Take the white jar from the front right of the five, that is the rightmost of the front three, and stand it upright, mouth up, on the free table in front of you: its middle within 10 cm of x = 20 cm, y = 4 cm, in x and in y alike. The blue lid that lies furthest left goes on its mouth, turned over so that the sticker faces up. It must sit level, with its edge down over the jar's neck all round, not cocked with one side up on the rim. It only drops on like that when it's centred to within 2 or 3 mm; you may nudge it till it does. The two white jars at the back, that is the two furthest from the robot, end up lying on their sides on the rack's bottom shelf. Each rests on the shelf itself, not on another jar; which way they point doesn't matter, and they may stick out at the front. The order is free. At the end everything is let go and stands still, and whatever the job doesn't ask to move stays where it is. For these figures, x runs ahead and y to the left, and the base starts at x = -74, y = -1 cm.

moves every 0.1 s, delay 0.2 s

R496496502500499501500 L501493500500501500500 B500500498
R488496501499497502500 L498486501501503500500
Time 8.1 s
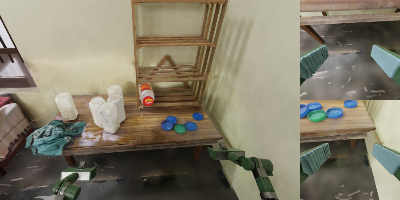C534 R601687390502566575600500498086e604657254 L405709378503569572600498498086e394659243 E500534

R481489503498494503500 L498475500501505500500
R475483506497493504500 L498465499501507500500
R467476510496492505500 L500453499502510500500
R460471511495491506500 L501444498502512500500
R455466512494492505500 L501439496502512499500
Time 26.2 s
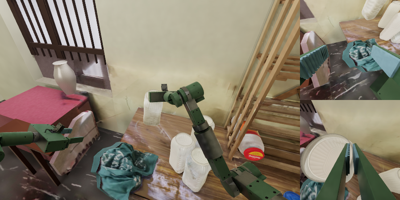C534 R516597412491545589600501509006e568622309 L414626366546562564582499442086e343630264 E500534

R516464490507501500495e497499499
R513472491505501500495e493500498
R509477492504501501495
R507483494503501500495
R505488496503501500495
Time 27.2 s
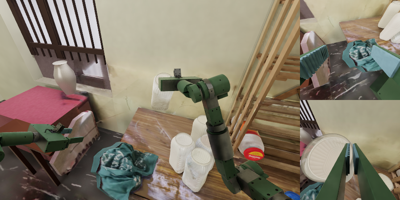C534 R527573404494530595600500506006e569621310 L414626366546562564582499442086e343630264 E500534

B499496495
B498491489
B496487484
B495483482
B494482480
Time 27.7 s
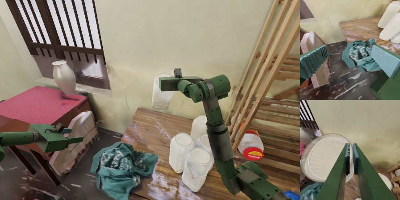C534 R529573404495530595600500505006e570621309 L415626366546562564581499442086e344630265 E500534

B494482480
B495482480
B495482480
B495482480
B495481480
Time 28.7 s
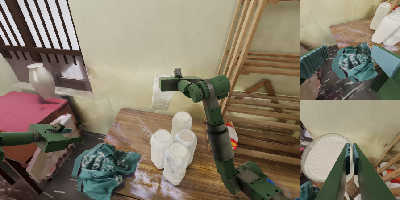C534 R528572405494530595600500506006e570620311 L415625366545562564582499443086e344629264 E500534

B494482479
B494482480
B494482480
B494482480
B493482480
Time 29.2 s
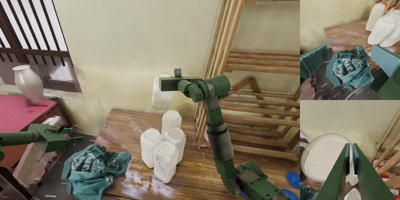C534 R529572404494530595600500506006e571620310 L416625365545562564582499443086e345629262 E500534

B493483480
B493483480
B493483480
B493482480
B493482479
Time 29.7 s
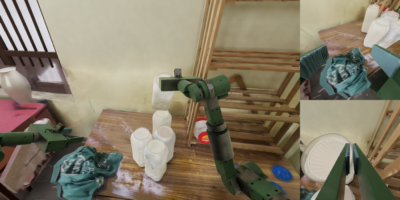C535 R527577398495530595600500505006e568625304 L413629361546562564581499442086e342633259 E500534

B495486485
B496491491
B497496495
hold
hold
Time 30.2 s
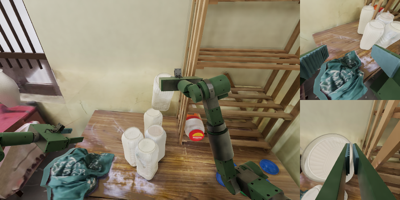C534 R530576401494530595600500506006e572624307 L417629362545562564582499443086e346633259 E500534

hold
hold
R502500495500499500495
R504500489500498499495
R507500478501497498495
R509501470502495498495
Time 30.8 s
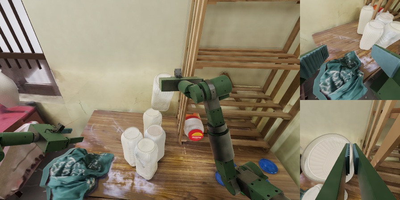C534 R530576399493530595600500508006e572625306 L417629362545562564582499443086e346633259 E500534

R514503460502494496495
R518504452502493495495e514521482
R521511450503492494495e521527476
R525518450503492493495
R531529459503494490495
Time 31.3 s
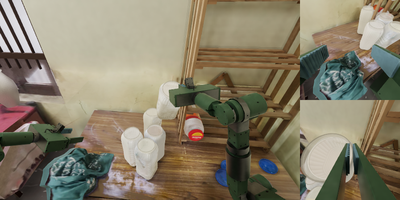C534 R537577378484526595598492519006e581634299 L417629362545562564582499443086e346633259 E500534

R534534467505495488495
R539540478506496485495
R544544488506497483495
R548542488507498481495
R549539485509499480495
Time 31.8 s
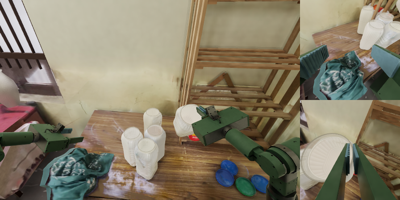C534 R555593360479521595591469527006e610648278 L417629362545562564582500443086e346633259 E500534

R548536483510499478495e579488420
R548535481510499476495e573476419
R543538491510496477495
R539543500509494476495
R534546512507492477495
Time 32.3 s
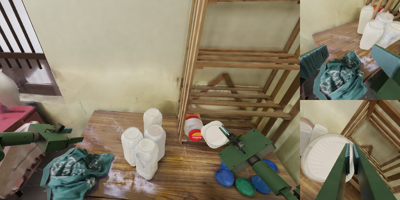C534 R579612353482510598570431520006e652644242 L417629362545562564582500443086e346633259 E500534

R528547523506490479495
R528542531508489479495
R526539535508487479495
R523535537507486479495
R521532538507485479495
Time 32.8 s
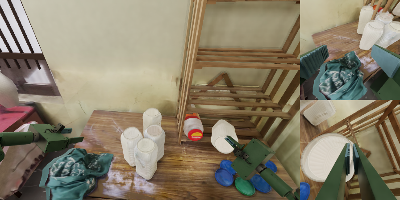C534 R595636364466505594533407517006e671628230 L417629362545562564582500443086e346633259 E500534

R517529538507485480495
R514527537507486482495
R510523533505487484495
R507521530504489486495
R504519526503491489495
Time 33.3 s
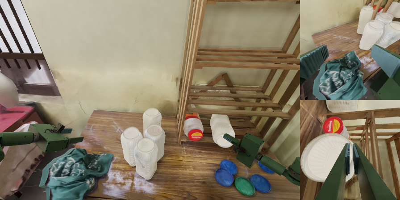C534 R605654383445511583493401509006e675622248 L417629362545562564582500443086e346633259 E500534

R502520522502493492495
R499516517501496495495
R497515513500498498495
R498512509
R497508506
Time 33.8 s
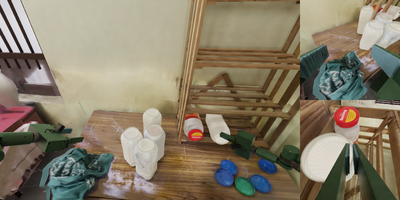C534 R607666398437518575477403503006e669625266 L416630365545562564582499443086e346634263 E500534

R498504503
hold
hold
hold
R500499500500500500540
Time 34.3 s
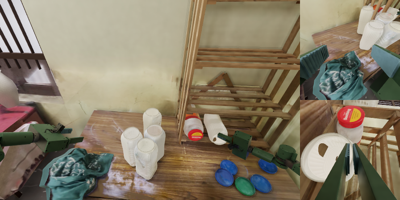C534 R606669400436518575477403503006e666627268 L416630365545562564582499443086e346634263 E500534

R500500499500500500540
R500500493501500500540
R499500487501499500540
R493499480500501501531
R489497474499503503514
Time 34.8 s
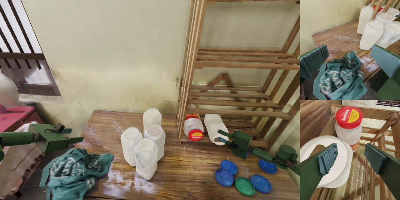C534 R605668399436517575477403502064e666627267 L416630365545562564582499443086e346634263 E500534

R478495480498506508500
R470492488497509511500
R457488494495511514500
R451484500494514517500
R445479502492514518500
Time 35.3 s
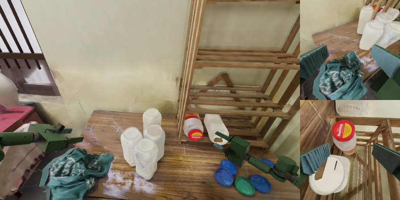C534 R594665390443512581490401507086e666631258 L416630365545562564582500443086e346634263 E500534

R443477502490514518500
R444473503489513517500
R445471504487512517500
R445467505485510517500
R446465505484508517500
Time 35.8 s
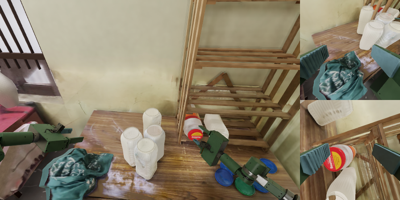C534 R565653391463512592526406523086e651640266 L416630365545562564582500443086e346634263 E500534

R449463507483507517500
R450461508481506516500
R457466514481505515500
R461471520482505515500
R462485526480504515500
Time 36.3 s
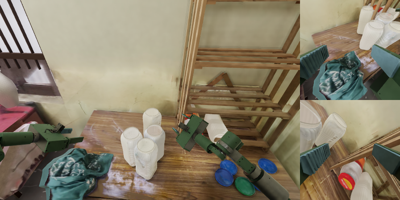C534 R538635395470533589557431545086e626642289 L416630365545562564582499443086e346634263 E500534

R460495529479503515500
R462501528480503514500
R463504525482502513500e453482521
R470505521484501511500e460484515
R475507518485501511500
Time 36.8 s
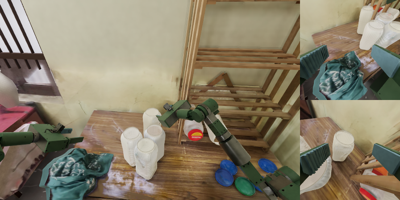C534 R519631410464556575575469559086e601632309 L416630365545562564582499443086e346634263 E500534

R480506514488501509500
R484504512490501507500
R489502509493500505500
R492501506496500503500e483495501
R497501503e487499498
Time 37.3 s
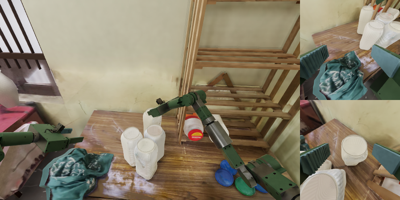C534 R508635418455566561579497561086e587624315 L416630365545562564582499443086e346634263 E500534

R498498500
hold
hold
R494503503499500500460
R487506505499500500460
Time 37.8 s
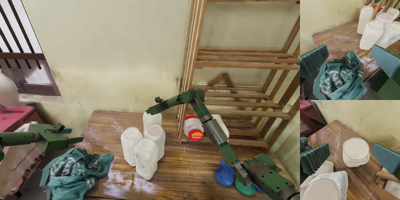C534 R507634420454566559579500561086e582623315 L416630365545562564582499443086e346634263 E500534

R481514506500500500467
R477519508501500500487
R483521506e480501494
R490522503e484504493
R494517501
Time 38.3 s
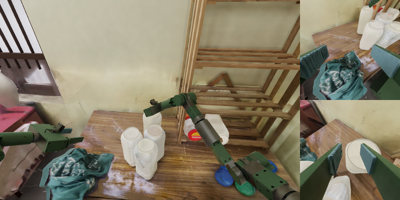C534 R499641423454566559579500561037e577621315 L416630365545562564582499443086e346634263 E500534

R498512500
R500506500
hold
hold
hold
